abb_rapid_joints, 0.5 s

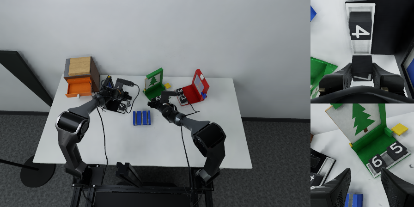R joints 37 105 -55 70 -12 -37, 400 -52 103, 70 30 -65, 12 -94 -31, 52. L joints -19 107 -71 1 25 -3, 440 149 83, 47 -13 -87, 28 96 1, 34. Camera -98 -50 1001, 47 1 -88, 3 -100 1
T_ROB_R: MoveAbsJ [36.7,104.8,-54.6,69.9,-12.4,-37.4], vmax, fine, tool0;
T_ROB_R: g_MoveTo 51.5;
T_ROB_L: MoveAbsJ [-19.2,107.4,-70.7,0.6,25.5,-3.4], vmax, fine, tool0;
T_ROB_L: g_MoveTo 33.6;

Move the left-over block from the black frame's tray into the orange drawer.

T_ROB_R: MoveAbsJ [36.0,115.1,-75.8,58.6,17.2,-52.4], vmax, fine, tool0;
T_ROB_R: g_MoveTo 52.1;
T_ROB_L: MoveAbsJ [-16.4,93.0,-82.7,5.4,49.8,-5.8], vmax, fine, tool0;
T_ROB_L: g_MoveTo 0.0;
